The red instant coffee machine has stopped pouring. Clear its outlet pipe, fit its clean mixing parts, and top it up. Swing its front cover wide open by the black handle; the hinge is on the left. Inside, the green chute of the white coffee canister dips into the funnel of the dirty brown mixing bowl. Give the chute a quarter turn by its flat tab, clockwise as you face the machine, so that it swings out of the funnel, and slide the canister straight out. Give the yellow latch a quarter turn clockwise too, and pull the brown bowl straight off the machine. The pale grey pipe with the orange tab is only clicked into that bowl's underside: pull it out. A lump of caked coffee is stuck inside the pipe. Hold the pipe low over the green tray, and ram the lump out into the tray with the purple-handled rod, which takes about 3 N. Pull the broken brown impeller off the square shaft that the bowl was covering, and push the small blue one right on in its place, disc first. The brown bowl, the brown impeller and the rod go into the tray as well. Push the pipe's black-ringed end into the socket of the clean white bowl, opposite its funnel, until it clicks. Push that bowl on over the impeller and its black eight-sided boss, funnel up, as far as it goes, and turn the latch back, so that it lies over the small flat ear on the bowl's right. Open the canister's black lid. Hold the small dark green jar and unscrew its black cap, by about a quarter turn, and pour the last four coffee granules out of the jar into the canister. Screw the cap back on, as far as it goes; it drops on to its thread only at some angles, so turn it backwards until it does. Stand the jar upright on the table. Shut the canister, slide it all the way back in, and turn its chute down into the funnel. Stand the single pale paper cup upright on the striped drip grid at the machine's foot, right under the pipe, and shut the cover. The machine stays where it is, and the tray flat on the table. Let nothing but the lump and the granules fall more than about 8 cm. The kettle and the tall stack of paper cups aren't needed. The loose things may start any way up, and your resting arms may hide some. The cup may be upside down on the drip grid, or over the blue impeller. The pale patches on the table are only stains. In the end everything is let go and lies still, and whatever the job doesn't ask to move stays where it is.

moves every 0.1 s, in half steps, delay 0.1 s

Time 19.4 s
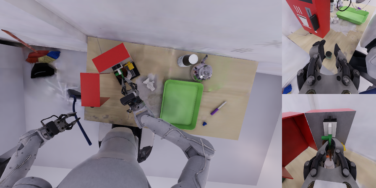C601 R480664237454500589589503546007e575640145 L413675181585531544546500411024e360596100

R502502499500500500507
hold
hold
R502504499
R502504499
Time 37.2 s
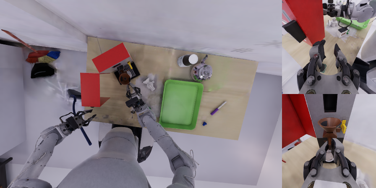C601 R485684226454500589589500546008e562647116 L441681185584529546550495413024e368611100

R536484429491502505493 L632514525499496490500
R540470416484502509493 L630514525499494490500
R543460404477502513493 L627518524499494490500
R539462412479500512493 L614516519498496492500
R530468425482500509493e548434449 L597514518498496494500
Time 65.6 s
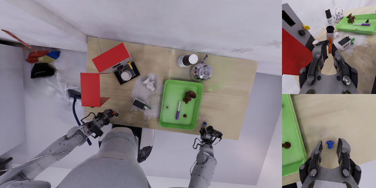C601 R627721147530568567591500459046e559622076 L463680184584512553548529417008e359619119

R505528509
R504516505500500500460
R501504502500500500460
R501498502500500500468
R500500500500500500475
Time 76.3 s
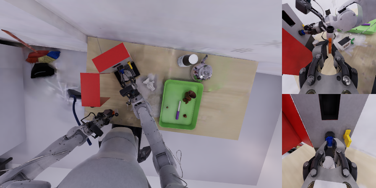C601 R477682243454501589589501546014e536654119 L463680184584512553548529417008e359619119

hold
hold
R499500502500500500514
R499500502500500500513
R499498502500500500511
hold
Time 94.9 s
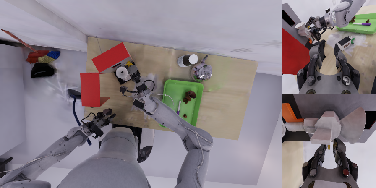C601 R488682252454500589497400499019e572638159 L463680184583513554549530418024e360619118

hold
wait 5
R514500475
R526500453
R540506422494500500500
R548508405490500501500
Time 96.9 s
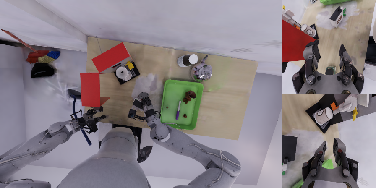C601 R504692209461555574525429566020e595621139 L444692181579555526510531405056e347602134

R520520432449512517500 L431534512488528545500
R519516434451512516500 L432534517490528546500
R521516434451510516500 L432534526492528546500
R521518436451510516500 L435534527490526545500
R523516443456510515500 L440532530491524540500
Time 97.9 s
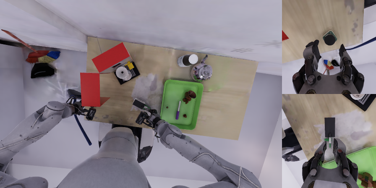C601 R511700180451583527548500587020e602608131 L416707186529595487458501409056e348607148

L496502501
L498502499
hold
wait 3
R493518504 L505518495
R486536508 L512534490
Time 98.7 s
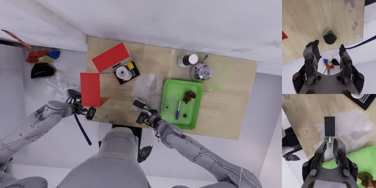C601 R511701180451583527549500587020e602608132 L415708187527595487457500410056e348607149

R480544510 L518540489
R475542507499498502500 L517538493e509516518
R477534507 L513532496e505506526
R481530506 L507526496
R488516501500500500480 L504514499500500500460
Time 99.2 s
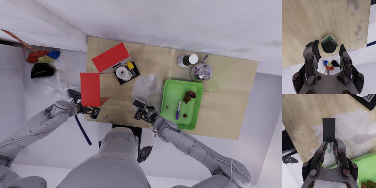C601 R507709183451583527548500588020e598616134 L418717184527595487457500410056e350612151

R493506498500500500480 L504506499499498498460
R497502497500500500491 L502500501499498498460
R497502497500500500495 L500500500500500500461
R499502496500498500495 L500502500500500500461
R499502496500498500495 L500502500500500500461
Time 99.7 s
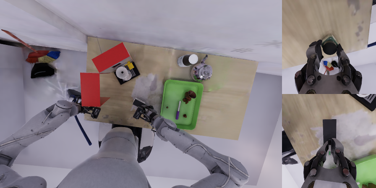C601 R506711184451583527548500588006e597618135 L418718184528595487457500409040e351612151

R498494499492500488495
R496486501485500475495
R488474508482500466494 L497478503e488474518
R482468511480500460494 L493456504e481454522
R477466513481498462495 L490448509
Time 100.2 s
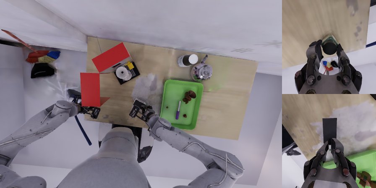C601 R507708183470594516548501588006e593622142 L418716184528595486458499409040e350611153

R471468517482498466495 L494454508
R470472519483498470495 L497472505
R468474518485498469495 L499488504
R470476517485500469495 L500496500
R478476525486496466495 L502496499e498488513
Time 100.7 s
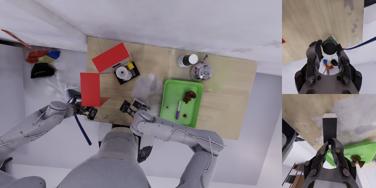C601 R503702183501600496550503587006e576629164 L416709185528595487458500409040e347604154

R485480535490494463495e398398652 L502496501e498486515
R483482534490494463495e382408619 L502496501
R484486530492494471495 L502496501
R486490525494496479495 L502496499
R493494510497498488519e452462528 L504496499
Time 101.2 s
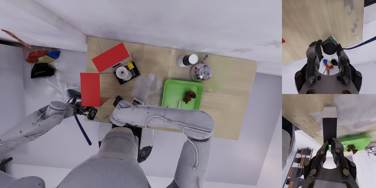C601 R499698187528594483548501588006e555611194 L416709185527595487457499410040e347602156

R496498507501498496519e473466520 L504496501
R502498506502500499514 L504496501
R501500504 L504496501e498492509
L504498499e498492509
hold
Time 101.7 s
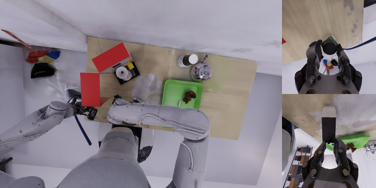C601 R498698188531593483548501588023e549606197 L417709185528595487458499409040e347602157

hold
L501496502
L501496502
hold
L504498501
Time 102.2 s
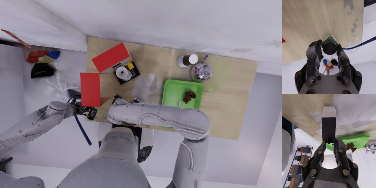C601 R498698188531593482548501588023e550605197 L416709185527595487457500409040e347601157

L504498501
hold
R495480504
R490462507
R486460502502502516540
R490470495502506530540e563458494
R504476484500510544532e601462475
R513476488501510548513
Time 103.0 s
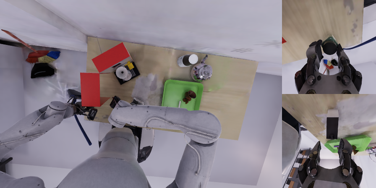C601 R495691187516597482550508586060e557601196 L417709185528595487457500410040e347601157

R515478481498512551500
R513478480498514552500 Le499490511
R514480477498514551500 Le499490511
R512482478500514550500 L496500499
R513482480500514550500 L496500499
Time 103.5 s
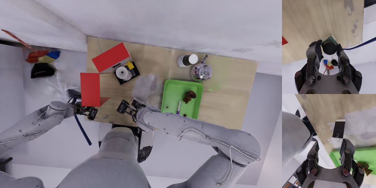C601 R496686183469593483548531582068e586599177 L417708185528595487457500410040e347601159

R514482477498514551500 L495500497
R517484479498516551500e558502382
R517486479497516549500e544502392
R517486479497514549500 L519486493497498490490
R517486479497514549500 L535472486494494481490
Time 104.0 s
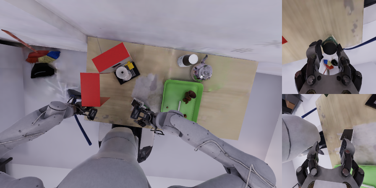C601 R496680178427568488535552578068e601599151 L418708185529595487458500409040e347600159

R517488479497514549500 L561450474489490468490
R516490477497512549500 L578434467486488458490
R514490475497512549500 L590426466484486452490
R514490475495512549500 L592424465484484452490
R511490474495510549500 L594424467484484452490
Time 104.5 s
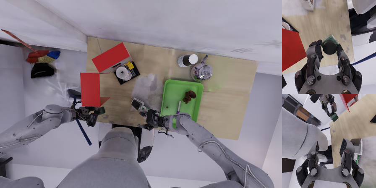C601 R498674174404527498516564575068e603601142 L437693178561577482468503405040e345596157

R509492473497510549500 L594422467482486451490
R506490471497510549500 L596422471481486449490
R504488472497508549500 L599422474483486449490
R503488474497508547500 L597424474484486451490
R502490477496508545500 L595426477482486453490
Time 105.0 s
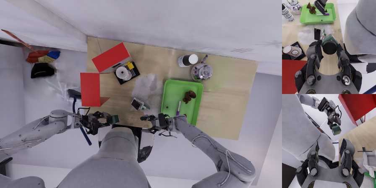C601 R501669169402482507493566575068e599612143 L461672172590540484483501402040e346600156

R483488484499504532500 L580436481484490459490
R462486492499502517500 L566448485488490466490
R458480499500500508500 L546468493491492477490
R461482501 L533476491493496483490
R477488500 L516490498496498493490
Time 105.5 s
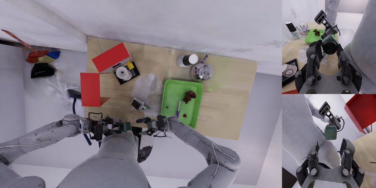C601 R496665167408463511483565574068e594621145 L478658169599510490490495401040e351611154

R492492500e497500511 L506498498
Re499498511
hold
hold
hold
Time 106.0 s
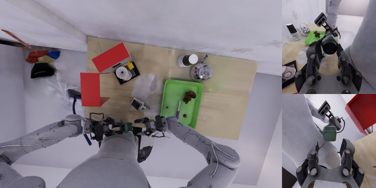C601 R494665167408463511483565574068e593621147 L480657169599508490491494401040e351613154

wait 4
R484492502
R468484505
R462480505
R464480504502500501500
R470484504
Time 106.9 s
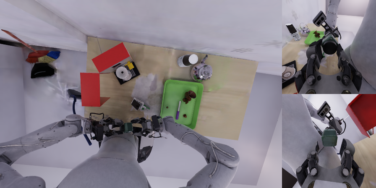C601 R487661168408463511483564575068e592622148 L480657169599508490491493401040e351613154

R474486503e492502523
R486494502500500500460e495500520
R493496498500498500460
R500500500500500500460
R500500500500500500460
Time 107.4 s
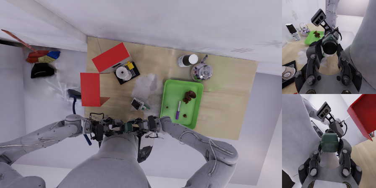C601 R484660168408463511483564575051e592622151 L480657169599507490491493401040e351613154

R500500500500500500460
R500500500500500500460
R500500500506502500490 L500500500496498499490
R500500500512504499490 L500500500490496501490
R500500500524510497490 L500502500480490502490
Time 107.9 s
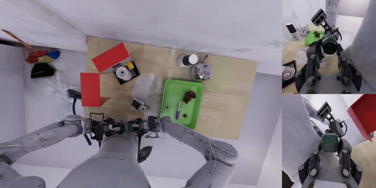C601 R484660168408462511484562577051e592622151 L480657169599507491492491401040e351613154

R499500498534514496490 L499500498470488504490
R499500498538516495490 L499500496466488504490
R499498498538514495490 L498498499468488503490
R499498498536514496490 L499498496468486505490
R499498498537516498490 L499498496468486505490
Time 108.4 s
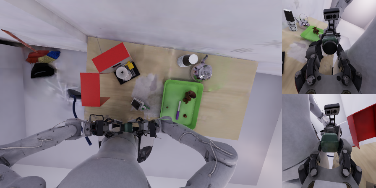C601 R484660169408463511497535594051e592623149 L480658169600509500503465406040e350612152

R501500498536516496490 L499498496468488503490
R501500498538514495490 L497498497468488503490
R502500499538514495490 L499498496468488503490
R502500499536516496490 L499498496468488503490
R502502499520510498490e501504483 L493496498482494503490
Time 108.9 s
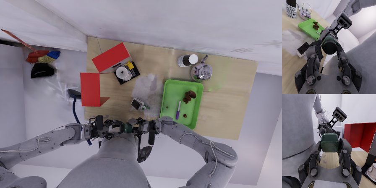C601 R484660168408462511511501599051e592623148 L480657170599513509515440422040e349609150

Re502504485 L489494497
L477490500
L465486502
L475492501
L492498500
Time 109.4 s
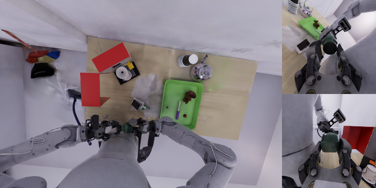C601 R484659168408462511514495599051e592624146 L475656169598515509517436425040e347604151

hold
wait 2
R517512501499502496490
R534524503498504494490
R553552512494514487490
R562574520490524480490
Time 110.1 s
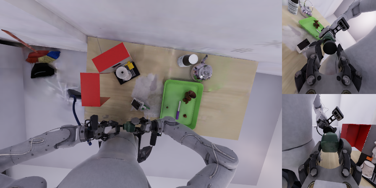C601 R488663169407465514517496598051e593623144 L474655169598515509517436425040e346603151

R574590525487530477490
R578596525485530475490
R576594526487528475490
R572590525488528474490e501504468
R549580519488522474490e501504473
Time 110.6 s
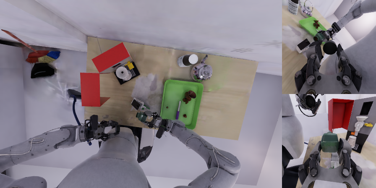C601 R506685176409487540540500592051e595621139 L474655169598515509517436425040e346603151

R531570514487514477490
R507560510487506477490
R493556510486502473490
R484534509483500470490
R486518508479500464490
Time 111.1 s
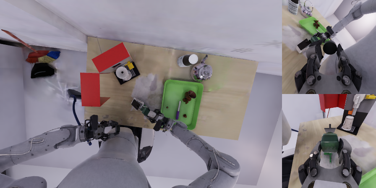C601 R511703179413515547548501588051e596621136 L474655169598515509517436425040e346603151

R488500510479502462490
R487490512480500460490
R485482513480500460490
R485476515480500460490
R487476512485500471490
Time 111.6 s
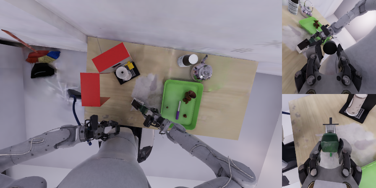C601 R508706180429560538548501588051e601610135 L474655169598515509517436425040e346603151

R487478512490500480490
R494490508495500491490
R494490508
R499498502
hold
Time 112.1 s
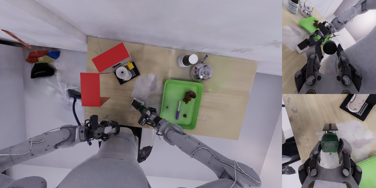C601 R506703182435567535548501588051e602608136 L474655169598515509517436425040e346603151

hold
hold
hold
hold
hold
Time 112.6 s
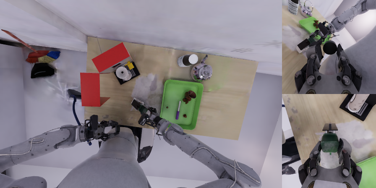C601 R506703182435567535548501588051e602607135 L474655169598515509517436425040e346603151

hold
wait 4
R514484492504500505490
R529466483505500511490
R519458478508496521490
R500452477513492530490
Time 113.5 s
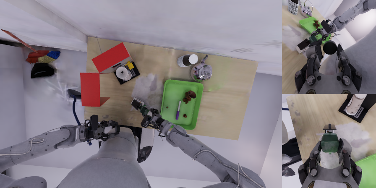C601 R509696180428558538547501588051e603604133 L474655169598515509517436425040e346603151

R478448475515486539490
R468446474515484544490
R462444476515482546490
R458442477518482547490
R458444477518482549490
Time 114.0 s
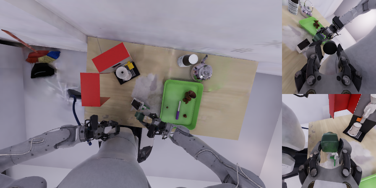C601 R502682175409523533535503594051e603605133 L474655169598515509517436425040e346603151

R455442475518480549490
R454442476518480549490
R454440478518482549490
R455446480515484544490e464562519
R458452483513484538490e463558515
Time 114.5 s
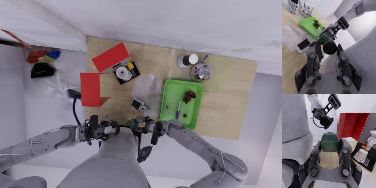C601 R492666170404477518519498598051e597617139 L474655169598515509517436425040e346603151

R462466490509490524490
R464478498503496512490
R477488500 L510504499
R491494498 L522508498
L522508498
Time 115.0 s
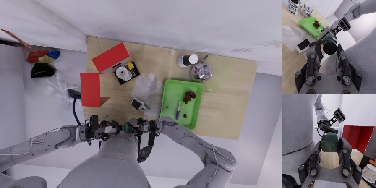C601 R484660168408462511513495599051e592625141 L476656170598515510517436425040e347604151

L516508498
L513506494
L513506494
R498500501492498500490 L511504495506504498490
R498500501484494501490 L507502496514506498490
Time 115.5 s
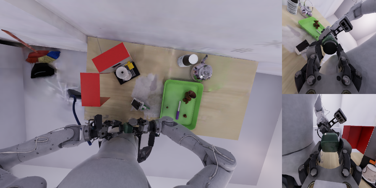C601 R484660168408462511513496599051e592625141 L479657169598515510517437424040e349608150

R501500502482492501490 L505502496516506498490
R501500502482492501490 L505502496516508498490
R501500502474490503490 L503502497520510496490
R501498502468488505490 L503500497526512497490
R501498502466486504490 L502500499530514496490
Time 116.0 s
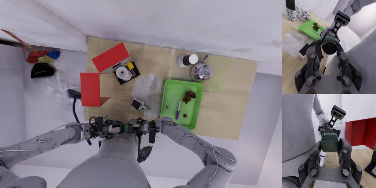C601 R484660168408463511505517598051e592625142 L480658169599512506511450414040e350610151

R501500502466486504490 L502500499530514496490
R501500502466486506490 L502500499530512496490
R501500502466486506490 L502500499530512496490
R499500502466486504490 L502502499530512496490
R499498502466486504490 L502500499530512498490
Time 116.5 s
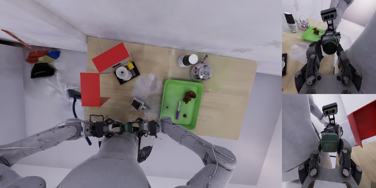C601 R484660168408463511490550586051e592624143 L480658169600508496498478402040e351612153

R500498500470486504490 L501500498532514497490
R500498500472488504490 L502500499534516496490
R501500502482492501490 L500500500534516496490
R501498502490496501490 L501498502534514496490
L501498502520508496490
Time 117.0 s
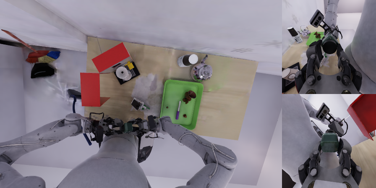C601 R484660168408463511482565574051e592624145 L479658168599508487487505401040e352613154

L500496500
Re498496515
Re498496515
hold
hold
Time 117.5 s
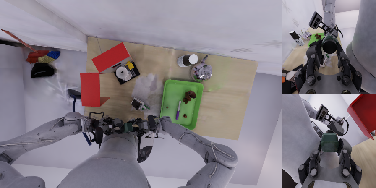C601 R484660168408463511482566573051e592623146 L479658169599508485485511402040e352613155

hold
hold
R500500500500500500517
R500500500500500500518
R500500500500500500515
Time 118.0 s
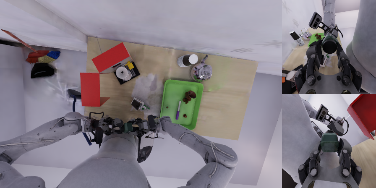C601 R484659168408463511482566572058e592623146 L479657168599507485484511402039e352613155

hold
hold
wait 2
R524510497
R546520495
R556536499505502488460
